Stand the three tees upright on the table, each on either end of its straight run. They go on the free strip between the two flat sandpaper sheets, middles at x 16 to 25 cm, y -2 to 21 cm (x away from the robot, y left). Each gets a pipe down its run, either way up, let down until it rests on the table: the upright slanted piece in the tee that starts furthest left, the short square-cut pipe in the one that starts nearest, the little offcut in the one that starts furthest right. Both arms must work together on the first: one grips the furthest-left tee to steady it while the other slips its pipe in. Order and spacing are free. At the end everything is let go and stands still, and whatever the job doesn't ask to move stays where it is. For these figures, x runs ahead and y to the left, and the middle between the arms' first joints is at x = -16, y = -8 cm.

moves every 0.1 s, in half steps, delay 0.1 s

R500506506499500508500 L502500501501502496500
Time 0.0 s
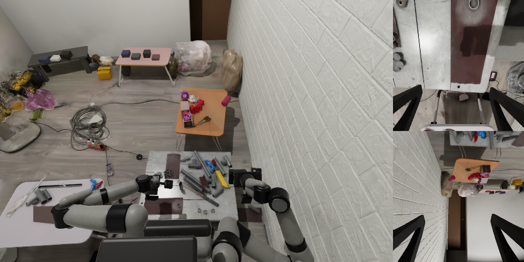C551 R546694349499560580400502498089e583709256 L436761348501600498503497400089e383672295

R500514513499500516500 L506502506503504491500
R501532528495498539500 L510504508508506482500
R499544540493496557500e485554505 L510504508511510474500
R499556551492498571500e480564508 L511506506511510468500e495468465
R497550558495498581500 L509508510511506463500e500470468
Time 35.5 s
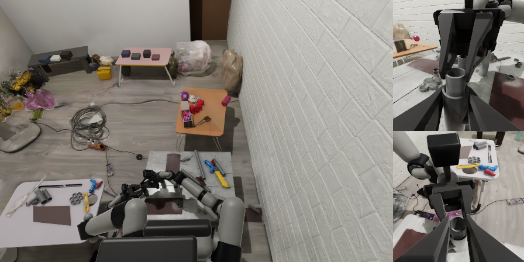C551 R411768361410535474472502596021e525738317 L416776363589500545545501411029e386712293

L504500499
L505500498
L504500499
L504500499
R501500498500500500514 L504500499
R501498498500500500514 L504500499
R505488504500500500511 L504496499500502500524
R506472506 L504494499500502500524
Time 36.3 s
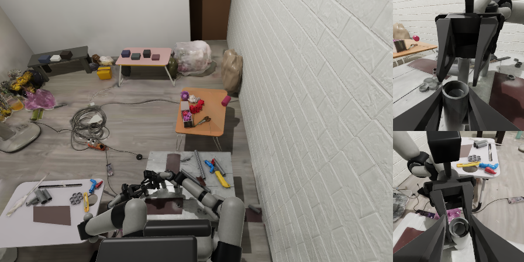C551 R412770361411536473473503596033e527738317 L416776363589500545545501411033e386712293

R523442512505498504500 L496490499501500498517
R538418520507498505500 L487484500
R577428548532490505500 L467466491
R607452565555480506500 L450450485
R621492585572478495500 L478436467504504512500
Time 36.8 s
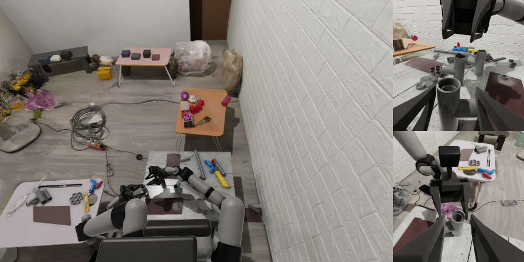C551 R424759365411537473467490594034e535735319 L413775359590499544544498410052e384709291

R613514588577480485500 L515430450505508523500
R602526597576486469500e533464522 L560442445518510515500
R596528608576494459500e524464521 L571454466532506505500
R584526610564506444500 L579476475530504493495
R574522610554520436500 L580488477524502487495
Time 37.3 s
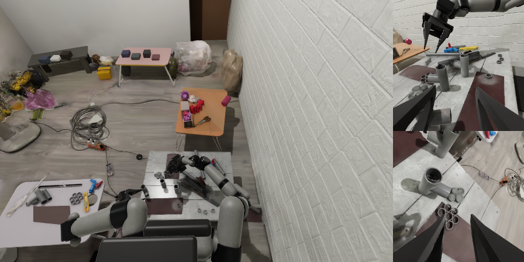C551 R453768389430571497446450568034e546726323 L421765346591506540539513409051e380696288

R554508595536530439500 L563494490520494486500
R536494578522536444500 L554500491513492486500
R526492564506546447500e433484534 L551506499507486487500e502536482
R509486554496552450500e403480542 L552502508505480487500e500536475
R496496537492548463500 L562510515490468486500
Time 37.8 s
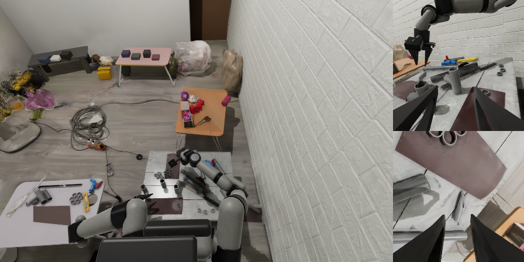C551 R472777410487596526447471580034e541719330 L437766344588492546547520414047e382705288

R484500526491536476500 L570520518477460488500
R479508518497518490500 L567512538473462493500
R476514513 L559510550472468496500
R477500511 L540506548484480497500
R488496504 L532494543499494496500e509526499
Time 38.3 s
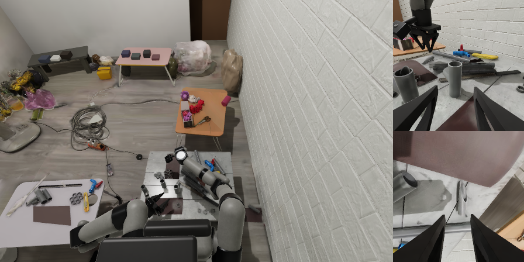C551 R473781415509597521463484591034e524716335 L452774349571502571571500429047e383709284

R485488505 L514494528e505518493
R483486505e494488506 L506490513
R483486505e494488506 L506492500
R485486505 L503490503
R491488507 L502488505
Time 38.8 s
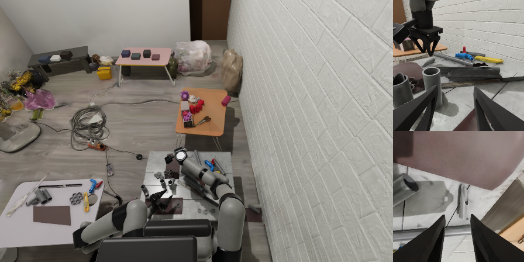C551 R472782415509597521462484591034e524715335 L455774354569501572572500431047e384713284

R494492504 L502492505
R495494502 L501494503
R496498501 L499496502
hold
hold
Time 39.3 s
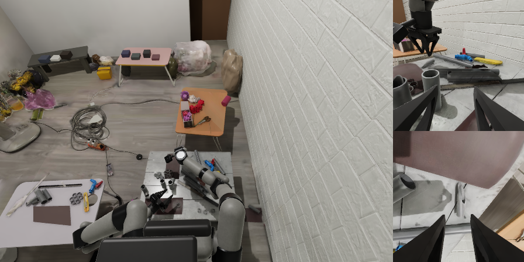C551 R472781416508597522462483591034e523715335 L455773354569500572572499431047e384712284

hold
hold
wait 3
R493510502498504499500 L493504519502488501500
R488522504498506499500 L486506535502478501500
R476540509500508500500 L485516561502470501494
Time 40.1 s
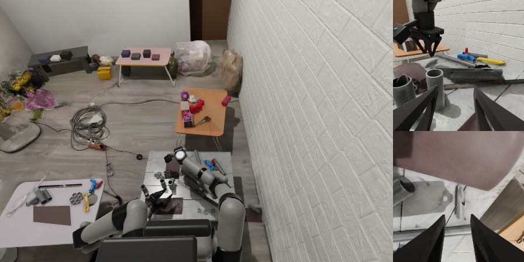C551 R471782416509597521463483592034e521714336 L453773356566500575575500434047e384713284

R471552511502510501500 L493520576502468501494
R475556500 L505522559500478500500e526556486
R478546497 L514520539498492499500e522550478
R487526500 L519516513
R492516497 L514516503
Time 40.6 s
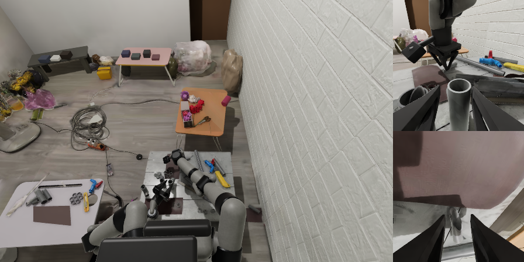C551 R467793419510597521470483594034e506711336 L453776370552499585585501448041e389723283

R492508499 L505508504
R497506497 L501506503e505518479
R500508494 L496506501e505518474
R501506496 L502504494
R503506499498500499466 L505508491498500499478
